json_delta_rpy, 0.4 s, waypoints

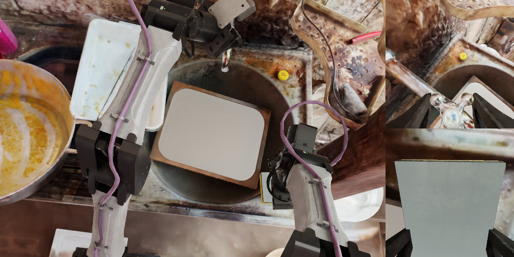R 232 -233 42, 1 -14 -99, -99 -11 0, 70. L 525 -63 251, 40 -62 -67, -84 -55 1, 41. Camera 76 -10 851, 34 2 -94, 10 -100 1

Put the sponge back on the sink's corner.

{"right": {"position": {"x": -2.8, "y": 5.0, "z": -21.2}, "rotation": {"roll": 0.3, "pitch": 0.8, "yaw": -0.6}, "grip": 0.77}, "left": {"position": {"x": -3.4, "y": -3.3, "z": 0.2}, "rotation": {"roll": -1.5, "pitch": 0.4, "yaw": -1.5}, "grip": 0.00}}
